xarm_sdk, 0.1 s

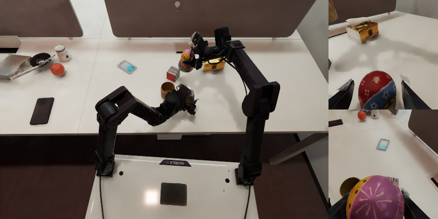R 495 -36 221, 26 82 -52, 95 -31 0, 64. L 356 -63 91, 73 -63 -28, -65 -76 0, 72. Camera -187 45 866, 51 2 -86, 6 -100 1
right.set_servo_cartesian([494.9, -36.4, 221.0, -179.5, -59.0, 71.7])
right.set_gripper_position(619)
left.set_servo_cartesian([355.9, -62.7, 91.4, -179.6, -73.5, -41.3])
left.set_gripper_position(697)

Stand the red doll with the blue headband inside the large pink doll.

right.set_servo_cartesian([495.1, -36.3, 221.3, -179.5, -59.0, 71.7])
right.set_gripper_position(501)
left.set_servo_cartesian([354.3, -62.7, 89.8, -178.7, -73.1, -42.6])
left.set_gripper_position(688)
